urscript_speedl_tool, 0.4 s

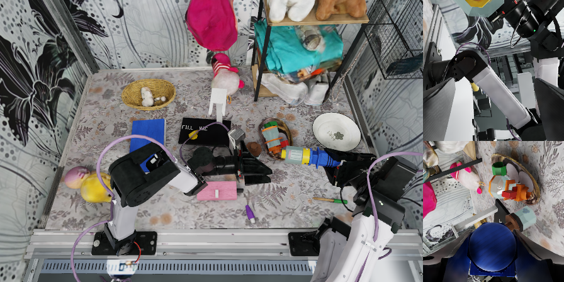R 322 675 329, -6 53 84, -2 85 -53, 42. L 138 685 284, 99 -14 0, -14 -99 -9, 84. Camera 852, -3 86 50, 100 3 0

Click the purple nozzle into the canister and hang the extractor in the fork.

speedl(in_tool([0.005, -0.002, 0.001, 0.00, 0.03, 0.00]), a=5) # right
rq_move(255) # right
speedl(in_tool([-0.003, 0.001, -0.062, 0.00, -0.01, 0.04]), a=5) # left
rq_move(17) # left
